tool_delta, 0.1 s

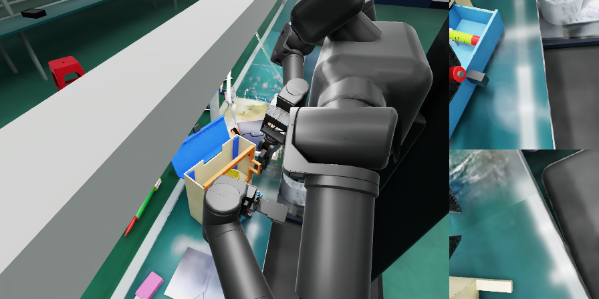R 142 739 670, -14 99 4, -67 -7 -74, 23. L 66 700 456, 15 91 39, -39 41 -82, 14. Camera 788, 0 69 73, 100 0 0

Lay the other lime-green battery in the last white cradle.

R500500500500500500501 L487481513482490518487
